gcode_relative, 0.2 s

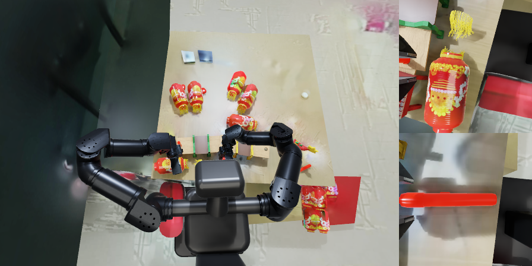R 281 -117 46, -25 -2 -97, -6 100 0, 40. L 270 186 240, 0 0 -100, -18 98 0, 25. Camera 32 51 1326, 32 0 -95, -3 -100 -1

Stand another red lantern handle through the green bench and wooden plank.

T1 G91 G1 X-2.8 Y-0.5 Z-10.3 A0.0 B0.0 C0.0 S41.1
T2 G91 G1 X0.0 Y0.0 Z0.0 A0.0 B0.0 C0.0 S25.5
